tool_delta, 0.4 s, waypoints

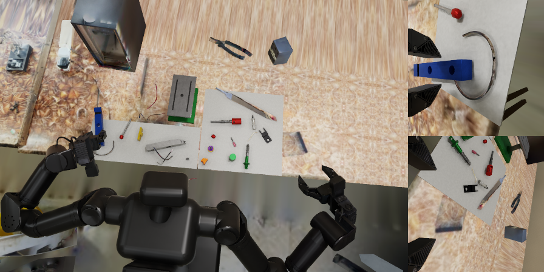R 439 1310 231, -30 58 75, 93 0 37, 103. L -487 1396 415, -8 82 56, -99 -1 -14, 44. Camera 1445, 0 96 28, 100 0 0

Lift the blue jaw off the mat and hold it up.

L498499530500500500499
